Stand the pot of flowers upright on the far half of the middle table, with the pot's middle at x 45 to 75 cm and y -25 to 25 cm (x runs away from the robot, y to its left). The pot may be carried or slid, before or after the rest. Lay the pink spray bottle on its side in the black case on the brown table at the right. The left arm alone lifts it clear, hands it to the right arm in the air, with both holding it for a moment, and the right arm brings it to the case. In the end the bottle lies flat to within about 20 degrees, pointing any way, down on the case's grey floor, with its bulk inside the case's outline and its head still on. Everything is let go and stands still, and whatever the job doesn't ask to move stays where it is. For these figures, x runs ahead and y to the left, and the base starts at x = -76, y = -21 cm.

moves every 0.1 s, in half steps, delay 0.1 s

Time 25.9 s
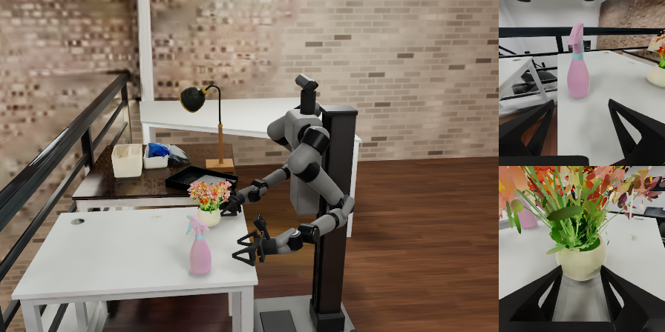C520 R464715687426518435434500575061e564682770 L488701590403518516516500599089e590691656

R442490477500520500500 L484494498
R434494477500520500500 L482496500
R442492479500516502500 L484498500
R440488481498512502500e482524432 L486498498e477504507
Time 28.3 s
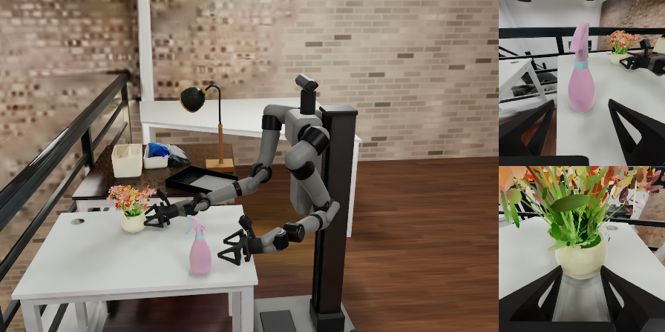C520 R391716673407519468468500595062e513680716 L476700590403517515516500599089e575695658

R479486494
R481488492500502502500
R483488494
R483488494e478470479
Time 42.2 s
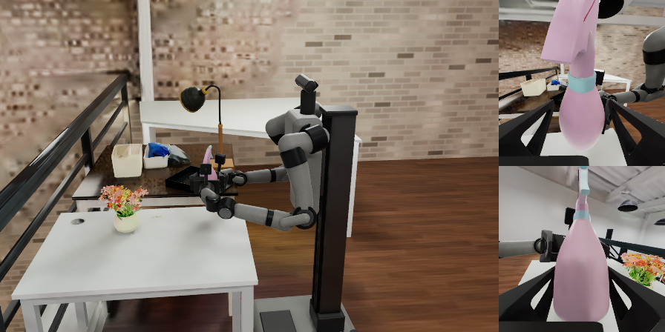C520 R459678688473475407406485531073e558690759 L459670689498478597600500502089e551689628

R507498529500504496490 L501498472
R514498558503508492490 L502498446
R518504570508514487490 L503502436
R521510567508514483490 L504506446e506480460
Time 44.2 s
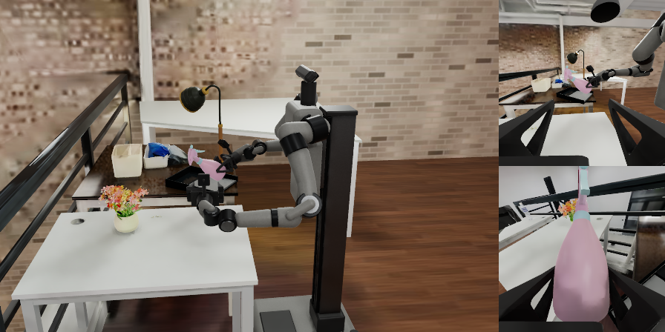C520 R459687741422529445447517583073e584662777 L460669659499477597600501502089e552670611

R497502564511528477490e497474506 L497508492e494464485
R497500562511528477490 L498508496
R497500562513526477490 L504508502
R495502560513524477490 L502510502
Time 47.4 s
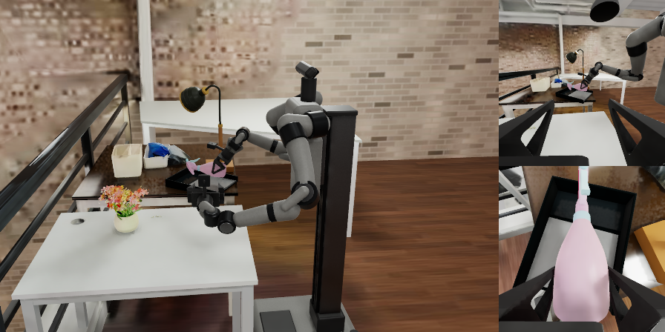C520 R458707793442581514523499597073e561674766 L460670659499478597600500502089e548657602

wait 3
R500504500
R498510500
R500510500
R501510506
R501514506e497504488
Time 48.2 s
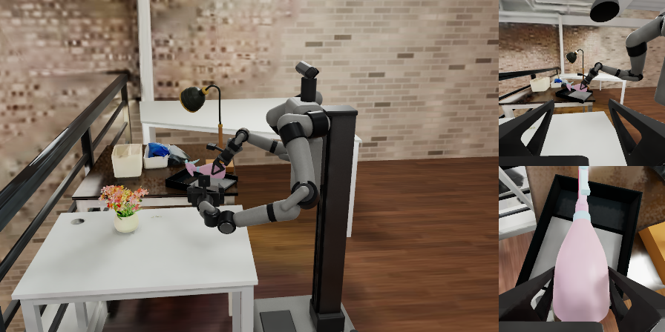C520 R458708791442581512521500598073e561674766 L460670659499478597600500502089e548657602

R501512506e496506485
R502512502
R500512502
R500512504
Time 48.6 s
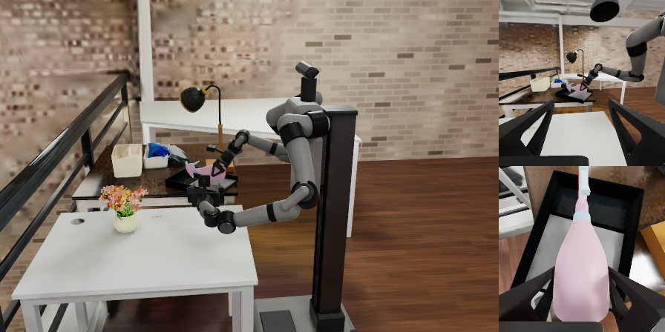C520 R458711791442581513521500598073e561675764 L460670659499478597600500502089e548657602

R499510508
R499512506
R501512506
R501512506
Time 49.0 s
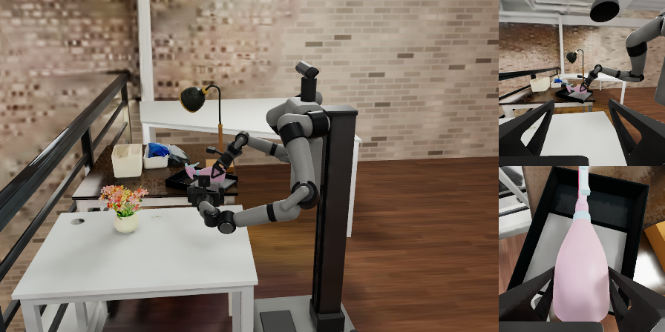C520 R457713791442581513522500598073e561675764 L460670659499478597600500502089e548657602

R501512506e497504490
R504516504e497504488
R504516504
R502516504
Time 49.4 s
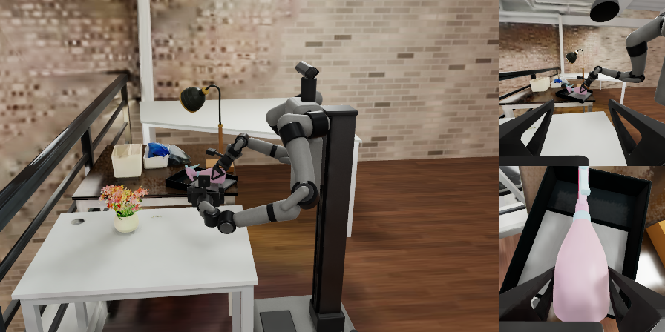C520 R457715791442581513522500598073e561676762 L460670659499478597600500502089e548657602

R503516506
R504516504
R503514506
R505518507
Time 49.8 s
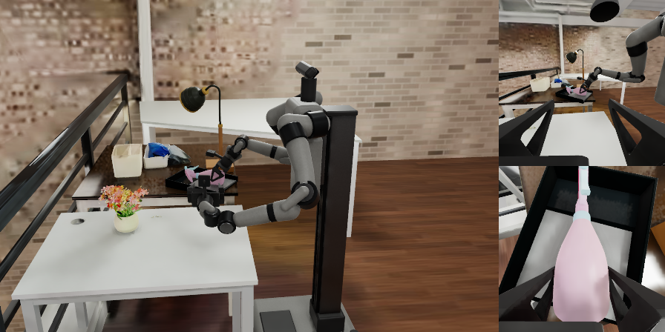C520 R456717791441580513522500598073e561676762 L460670659499478597600500502089e548657602

R507522505
R500500500500500500490
R500500500
hold
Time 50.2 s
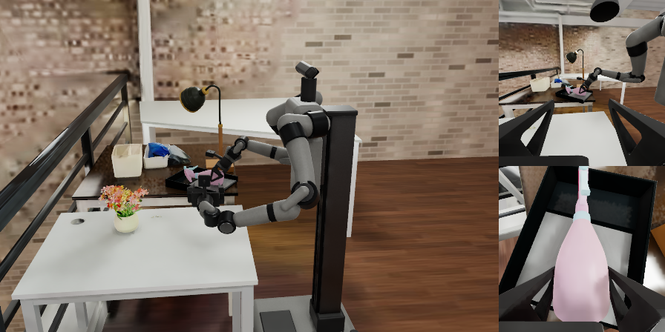C520 R455717792440579513522500598073e561676762 L460670659499478597600500502089e548657602

R504504502
R504504502500500500518
R504504502500500500518
R504504502500500498514
hold
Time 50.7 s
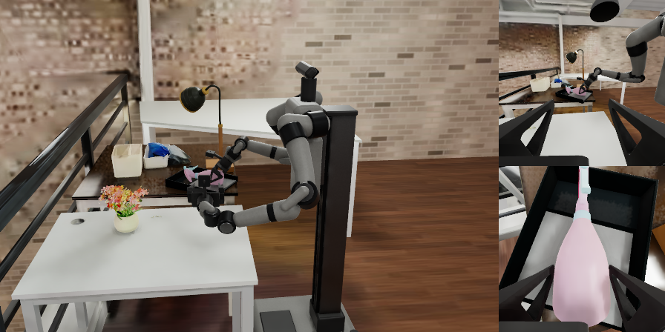C520 R455717791440579513521500598089e561676762 L460670659499478597600500502089e548657602

hold
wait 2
R500470502503500508500
R500444502504500515500
R498420502506502521500
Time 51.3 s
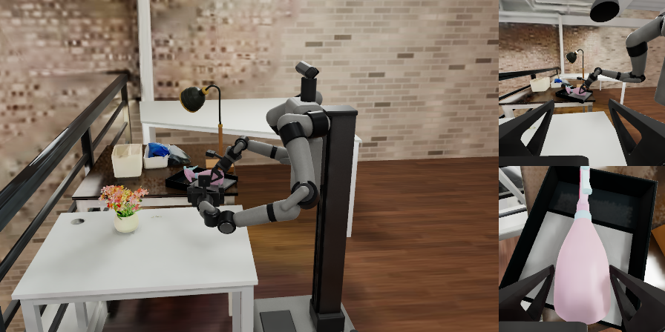C520 R455715791439578514521499598089e562676762 L460670659499478597600500502089e548657602

R498414498503502523500
R500412498503500525500
R502412500503500525500
R502450498500500514500
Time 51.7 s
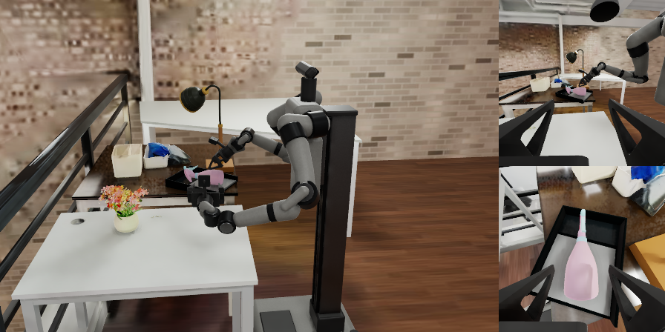C520 R455698792427567517521499598089e565676760 L460670659499478597600500502089e548657602

R502484498
hold
hold
hold
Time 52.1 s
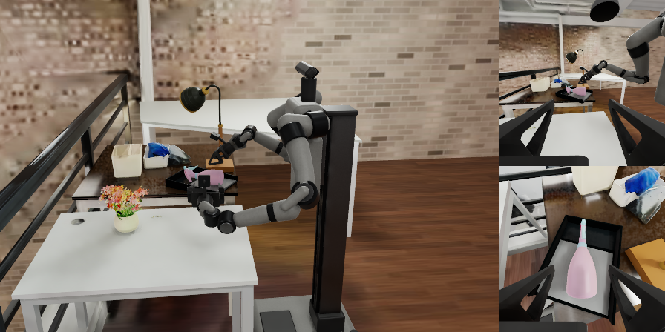C520 R455694791425564516521499598089e567676759 L460670659499478597600500502089e548657602

hold
hold
R500496502
R500496500
hold
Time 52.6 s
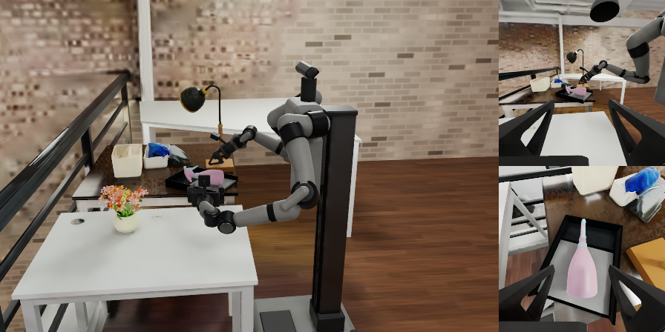C520 R455694791424563516521500598089e567676758 L460670659499478597600500502089e548657602

R500496500
R500496500
hold
hold
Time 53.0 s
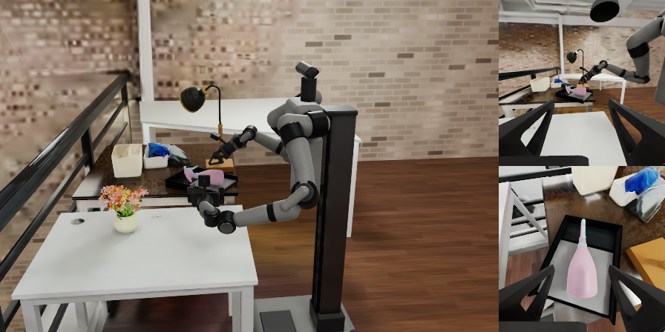C520 R455694791424563516521500598089e567676758 L460670659499478597600500502089e548657602

hold
hold
hold
hold
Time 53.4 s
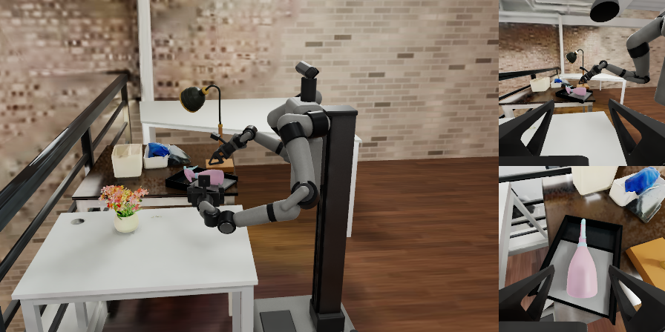C520 R455694791424563516521500598089e567676758 L460670659499478597600500502089e548657602

hold
hold
hold
hold
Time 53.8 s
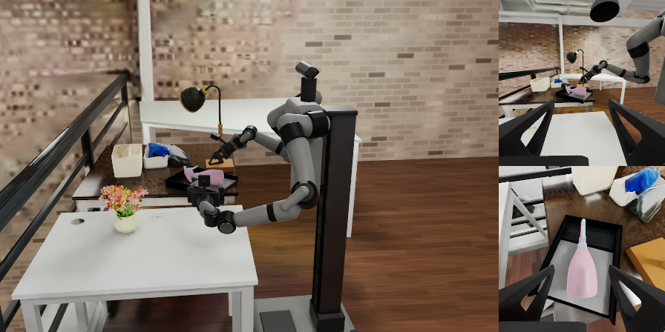C520 R455694791424563516521500598089e567676758 L460670659499478597600500502089e548657602

done
